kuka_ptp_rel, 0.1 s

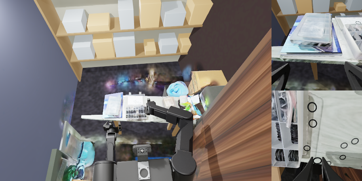R joints -66 20 90 -75 -87 -52 69, 498 -116 48, -1 -1 -100, 6 -100 1, 15. L joints -5 -5 0 104 4 0 -32, 440 216 60, 92 -2 -39, -3 -100 -1, 99. Camera -86 23 1335, 55 -2 -83, -8 -100 -3

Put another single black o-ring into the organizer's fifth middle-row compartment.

R: PTP_REL {A1 -0.51, A2 -4.50, A3 0.01, A4 5.57, A5 -0.07, A6 1.08, A7 0.56}
R: GRIP(9.8)
